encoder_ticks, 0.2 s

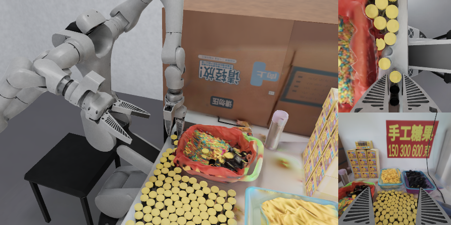R joints -130 -28 99 -168 135 -63 -39, 350 -332 378, 92 1 -38, 0 -100 -1, 119. L joints -50 -4 148 -120 -111 25 -8, 339 51 54, 0 0 -100, -100 0 0, 38. Camera 670 -939 896, -28 78 -56, 94 34 0
567,1724,3176,135,3581,1332,1602,119,1477,2005,3728,680,785,2337,1956,38

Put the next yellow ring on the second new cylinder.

567,1724,3176,135,3581,1332,1602,119,1434,2018,3716,667,784,2349,1925,40
